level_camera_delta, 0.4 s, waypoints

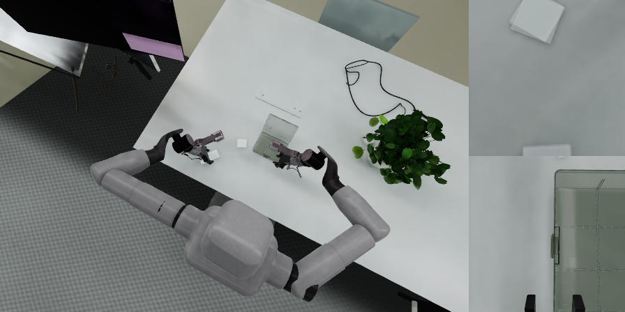R 215 1188 276, -42 88 21, 45 0 89, 32. L -137 1244 309, 36 93 2, 36 -12 -92, 62. Camera 1271, 0 97 24, 100 0 0

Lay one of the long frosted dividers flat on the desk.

R527495488500501500501 L500503501500500500501
